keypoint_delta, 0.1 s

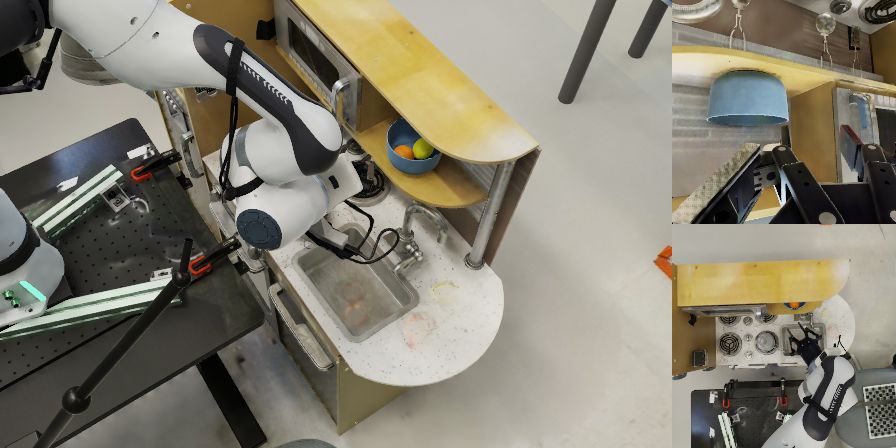R 33 959 758, 40 50 77, -89 0 46, 45. Camera 1363, 0 84 54, 100 0 0

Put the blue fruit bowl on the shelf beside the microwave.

R493497500502498500494497503
